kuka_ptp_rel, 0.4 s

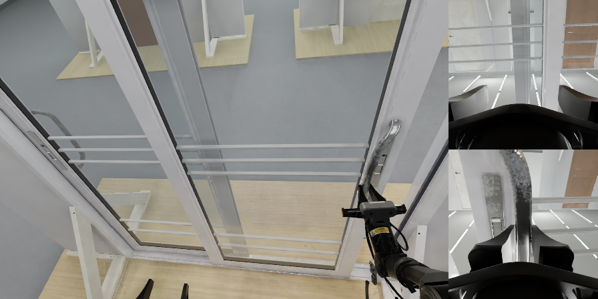R joints 12 126 -58 5 -61 -4, 544 -201 910, 99 12 5, -11 99 -2, 22. L joints 1 1 1 -6 3 8, 188 301 971, 100 1 0, -1 100 3, 86. Camera 3 1 1683, 65 24 -72, 17 -97 -17

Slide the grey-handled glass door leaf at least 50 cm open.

R: PTP_REL {A1 3.59, A2 1.01, A3 -2.48, A4 -0.14, A5 1.50, A6 0.19}
R: GRIP(0.0)
